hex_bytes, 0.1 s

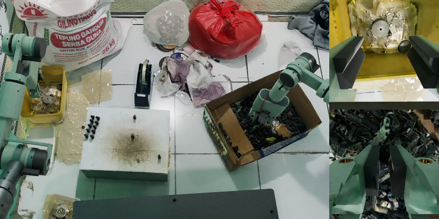R 348 1298 519, -4 100 1, -93 -4 38, 9. L -446 1193 606, -7 99 11, -3 -11 99, 45. Camera 1355, 0 92 40, 100 0 0

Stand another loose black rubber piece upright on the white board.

8098037FF800800800EFC800800800800800800628
